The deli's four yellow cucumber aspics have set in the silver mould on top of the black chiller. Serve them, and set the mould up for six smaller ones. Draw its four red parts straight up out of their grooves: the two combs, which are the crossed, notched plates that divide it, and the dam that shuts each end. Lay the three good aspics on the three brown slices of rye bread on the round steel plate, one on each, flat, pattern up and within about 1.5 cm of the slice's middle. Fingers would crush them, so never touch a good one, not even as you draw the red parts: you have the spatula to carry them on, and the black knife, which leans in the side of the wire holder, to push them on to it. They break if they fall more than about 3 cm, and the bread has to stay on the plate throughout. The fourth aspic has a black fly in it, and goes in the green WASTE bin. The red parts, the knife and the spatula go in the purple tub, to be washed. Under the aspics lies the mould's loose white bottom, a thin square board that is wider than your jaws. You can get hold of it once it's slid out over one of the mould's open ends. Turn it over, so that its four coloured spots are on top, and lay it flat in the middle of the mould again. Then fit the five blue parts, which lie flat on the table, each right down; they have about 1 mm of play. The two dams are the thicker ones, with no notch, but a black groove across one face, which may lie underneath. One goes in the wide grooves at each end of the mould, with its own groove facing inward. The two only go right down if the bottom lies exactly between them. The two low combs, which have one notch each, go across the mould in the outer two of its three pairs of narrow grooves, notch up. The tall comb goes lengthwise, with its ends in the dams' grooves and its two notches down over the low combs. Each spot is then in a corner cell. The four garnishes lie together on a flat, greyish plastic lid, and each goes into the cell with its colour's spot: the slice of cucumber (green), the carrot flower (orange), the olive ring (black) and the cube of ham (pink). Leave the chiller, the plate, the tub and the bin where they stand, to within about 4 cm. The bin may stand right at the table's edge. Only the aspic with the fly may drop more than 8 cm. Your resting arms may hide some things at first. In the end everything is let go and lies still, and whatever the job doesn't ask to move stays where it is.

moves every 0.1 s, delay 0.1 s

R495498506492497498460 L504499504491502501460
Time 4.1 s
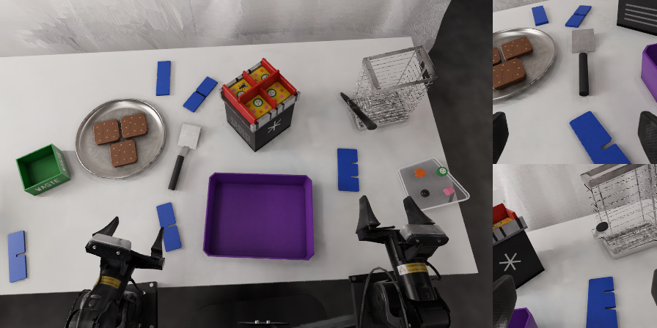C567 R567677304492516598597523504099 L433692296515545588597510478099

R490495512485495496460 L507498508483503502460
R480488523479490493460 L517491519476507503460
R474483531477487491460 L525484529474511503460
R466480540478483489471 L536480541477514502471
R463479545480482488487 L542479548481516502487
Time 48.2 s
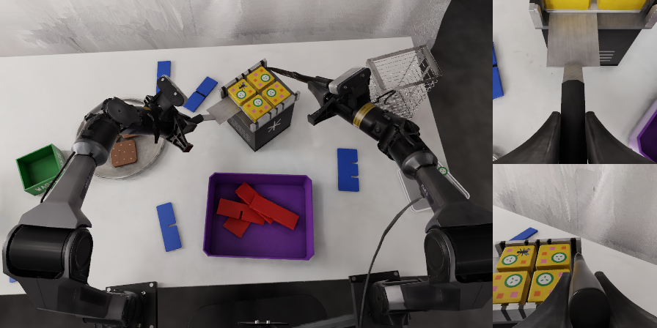C567 R533663369441528576579499562016 L462681353549579536562498421018

R492502492 L498502502
R490500490 L498502501
R488498488 L498502501
R484499485 L498502501
R481499483 L498503501
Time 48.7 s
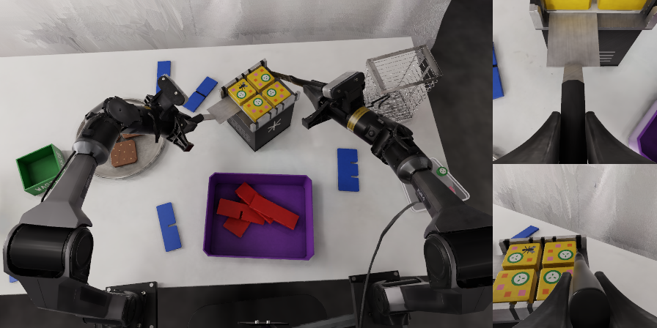C567 R530664367442529576580499560016 L462681354549580536562498421018

R478499481500497502490 L498503501
R476499480500496503490 L498502501
R477499481500495503490 L498502501
R476499481500494504490 L498502501
R475498481500494504490 L499502500
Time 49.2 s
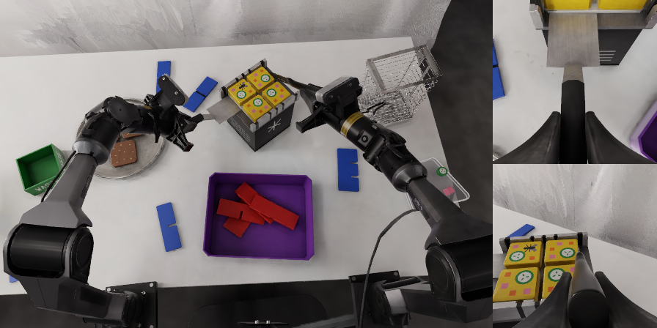C567 R528665365447530579582497557016 L462681354548580536561499421018

R473498480500493504490 L499502500
R472498480500493504490 L499502500
R472497479500492504490 L499502500
R471497479501492505490 L499502500
R471497479501491505490 L499502500
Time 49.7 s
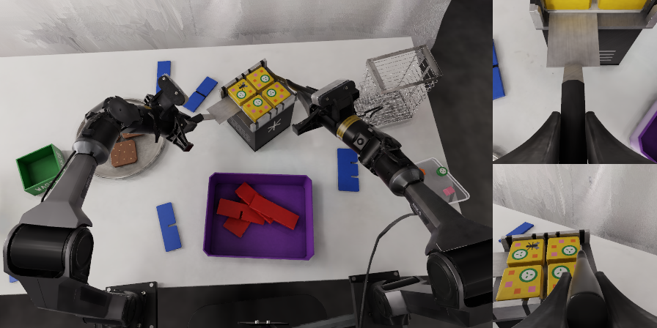C567 R527665363448531580583497555016 L462681354548580536561499421018

R472497481501491505490
R473496482501491505490
R473496482501490505490
R473496482501490505490
R473496482501490505490
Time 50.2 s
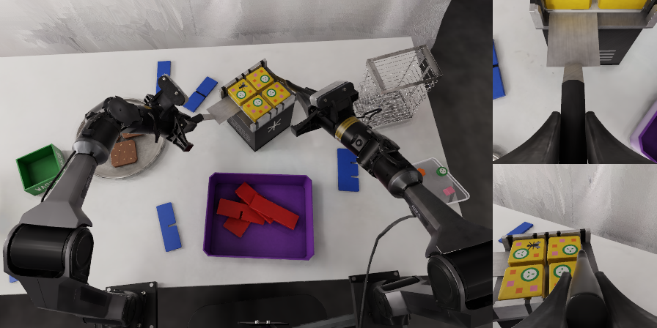C567 R526665363449531580584497554016 L462681354548580536561499421018

R473496482501490505490
R474496482501491505490
R473496482501490505490
R481499487502491505490
R493501494502494505490
R514503506503499502490
R527507515502503501490
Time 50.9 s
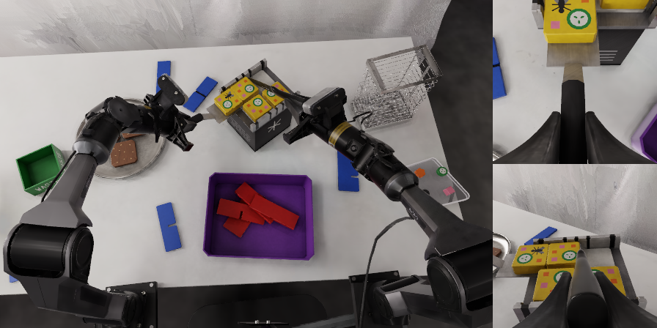C567 R519664359440527576578501562016 L461681354548580537562499422018

R531508517501503499490
R530507517501503499490
R530504517
R528499518
R523498515
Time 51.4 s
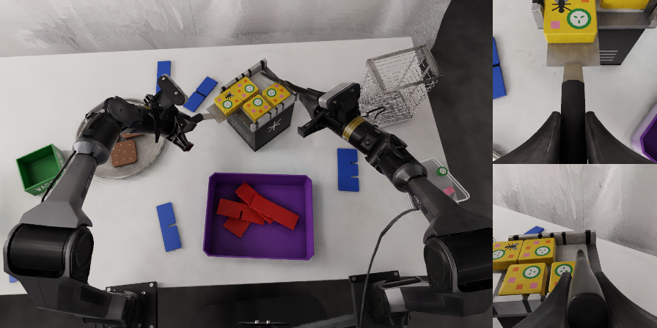C567 R529667364441526577580500561016 L461681354548580537562499422018

R515497510
R510497506
R508497504
R508497504
R507490503500502499490
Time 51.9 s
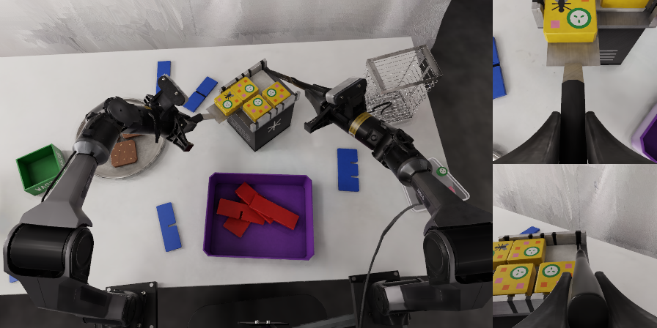C567 R531667366441526577579500561016 L461681354547580537562499422018

R507483502498502498490
R505479501498502497490
R506477500498502497490
R506484500499502497490
R506490501500502498490
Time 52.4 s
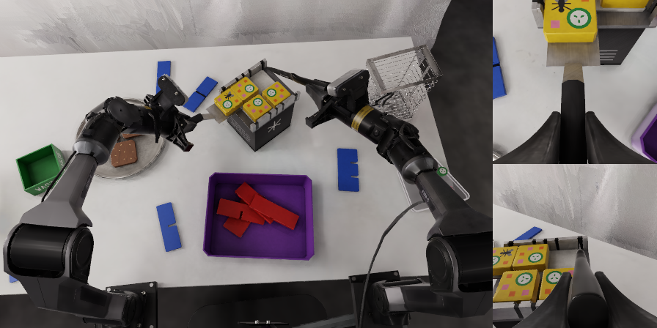C567 R531663366441529575579501561016 L461681354547580537562499422018

R507495502501503499490
R507496503501503499490
R507495503501503499490
R507495503501503499490
R506495502501503499490
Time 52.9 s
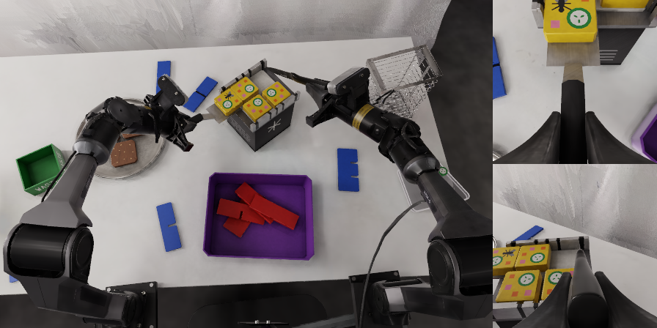C567 R531661366441530575579501562016 L461681354547580537562499422018

R505497502
R504498501
R502500501
hold
hold
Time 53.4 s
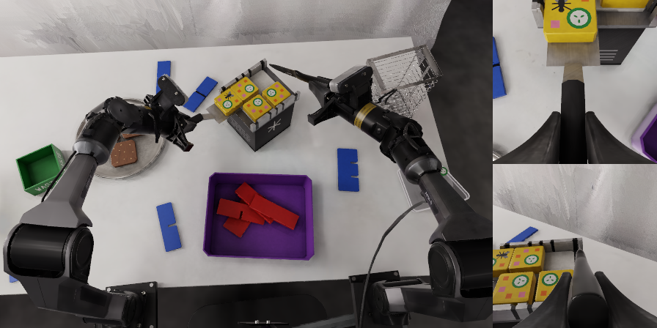C567 R532660366443530576580500560016 L461681354547580537562499422018

hold
R492501493 L501496500501500499490
R483502487500499501490 L501493500502499497490
R478504483 L499484498504499495490
R476507481498498501490 L498475496505500494490
R480510484 L489475490506500495490
R484513486 L481475487506500496490
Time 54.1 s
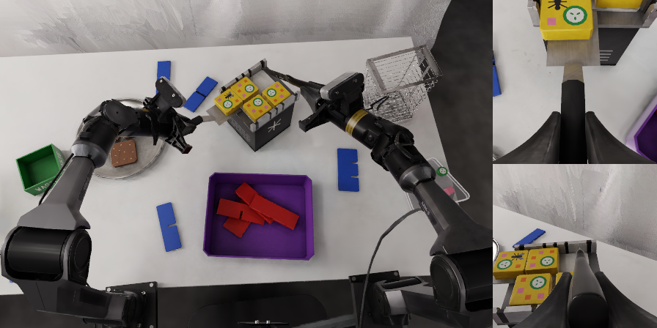C567 R527659362442529576580500560016 L461681352550579536562496422018

R487515489 L474480483506500498490
R489516490 L471484481505500498490
R493512493 L470488481505499499490
R496508495 L471490481505499499490
R497506496 L470492482505496499490
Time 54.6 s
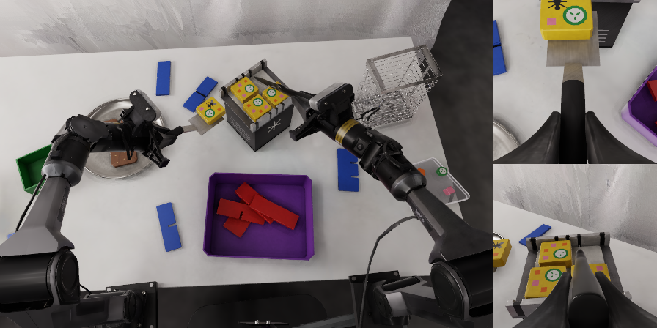C567 R523663359442530576580501560016 L451679344552577537562496422018

R498506497 L468494482504493499490
R498506497 L466496482504488500490
R498506497 L464497482504485500490
R498505497 L464497484504483500490
R499503498 L463498486505483500490
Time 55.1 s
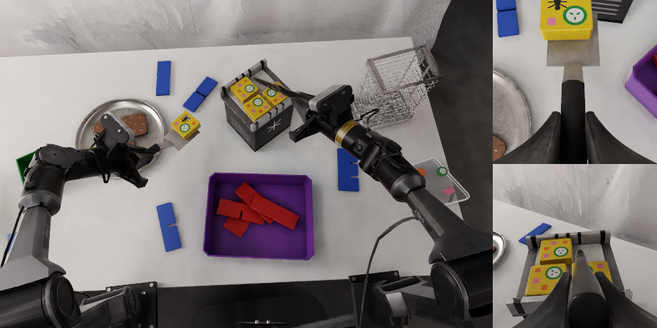C567 R523664358442530576580501560016 L436682333547577543572495431018

R499501499 L462498488505482501490
L461498488505481502490
L461499489505481502490
L461499489504481502490
L462500490504481502490
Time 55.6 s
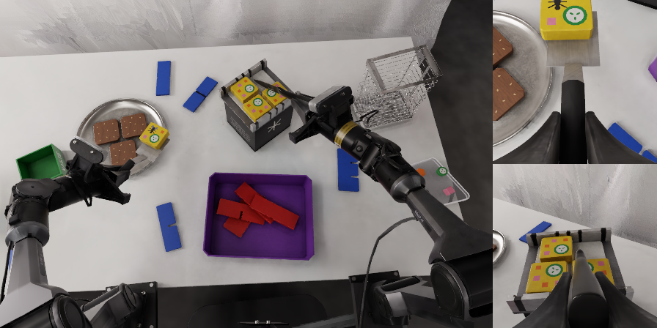C567 R523664358442531576580501560016 L422686324535578552587494450018

L462500491504481502490
L462500492504481503490
L461500493504481503490
L461500494504481503490
L461501494504481504490
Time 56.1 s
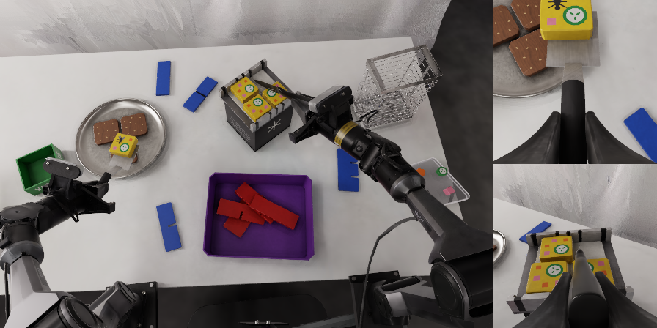C567 R523664358442531576580501560016 L408690318521578558596494474018

L461501495503481504490
L460501495503480504490
L460501496503480504490
L459502497502480503490
L459504498502480502490
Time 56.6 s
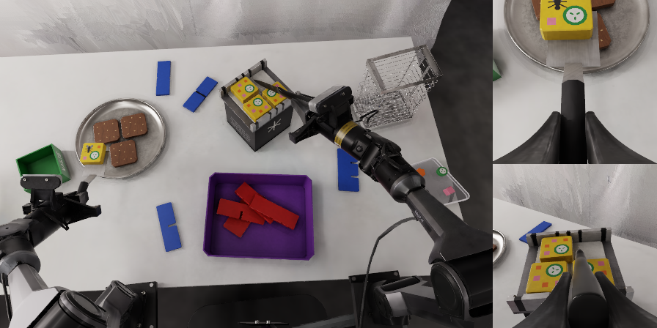C567 R523664358442531576580501560016 L395694314504579561600496498018

L459504498501480502490
L459504499501479502490
L458504500501479503490
L457504501502479503490
L456504501502479503490
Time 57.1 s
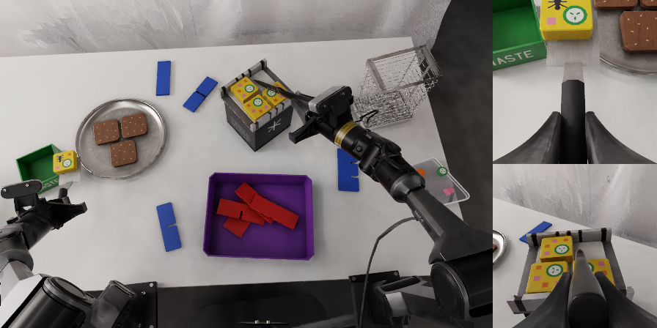C567 R523664358442531576580501560016 L381699312489580559597497522018

L458502502502480503490
L459500503502481503490
L469495504502487504490
L478491505502492504490
L485488505503496504490
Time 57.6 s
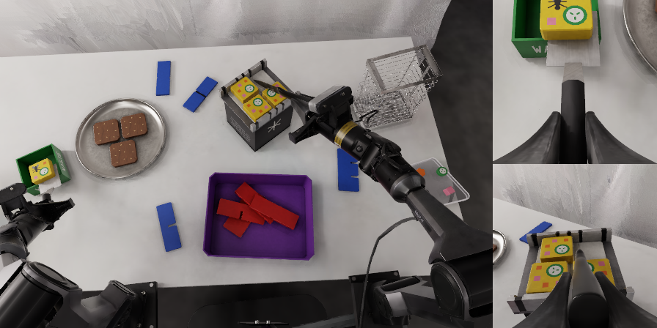C567 R523664358442531576580501560016 L370704310478581554590497543018

L487488505503497504490
L488489505502498504490
L489489505502498504490
L491490504502498504490
L494494501
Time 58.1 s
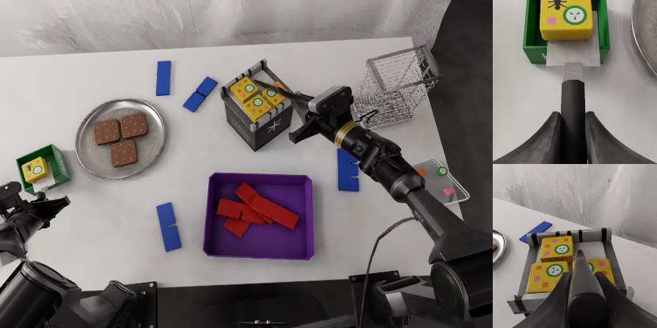C567 R523664358442531576580501560016 L368702311475580554589498545018

L497496501
L499497501
L499497501
L500498501
hold
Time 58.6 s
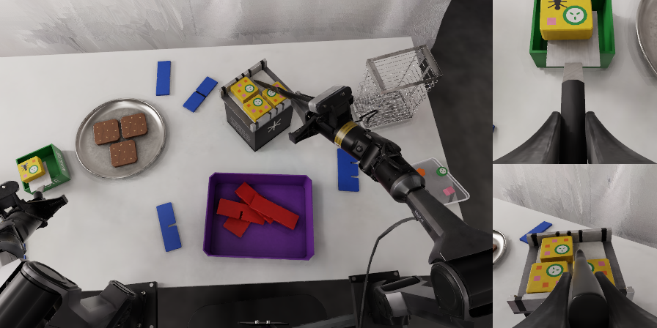C567 R523664358442531576580501560016 L367702311473580554589499546018

hold
hold
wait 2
L500501503493501496490
L500501506486501493490
L499502506483501491490
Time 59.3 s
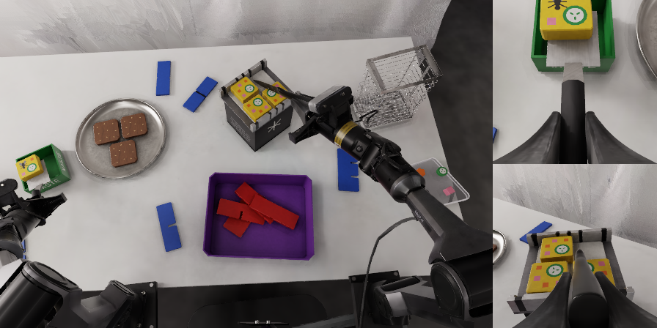C567 R523664358442531576580501560016 L366700313473580553589500546018

L501505503481500490490
L502504501482500490490
L499501502483499492490
L498499502484499492490
L498499503484499492490
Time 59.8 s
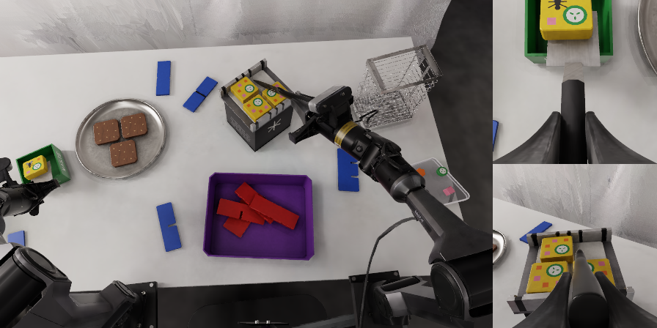C567 R523664358442531576580501560016 L365698316484592535590499545018

L497499503484499492490
L497499503483499493490
L498501500488499495490
L499504497492499497490
L500506495495499498490
